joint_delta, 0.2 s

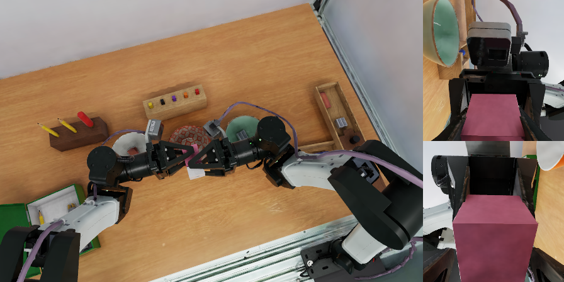R joints 24 109 39 66 -66 86, 293 -7 148, 0 100 -2, 0 -2 -100, 66. L joints -23 117 49 66 69 -91, 328 -4 147, -3 -100 -1, 3 -1 100, 35. Camera 153 -3 759, 29 -9 -95, -29 -96 0

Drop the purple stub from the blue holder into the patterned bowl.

R440420393515534503501 L553440475345540617489
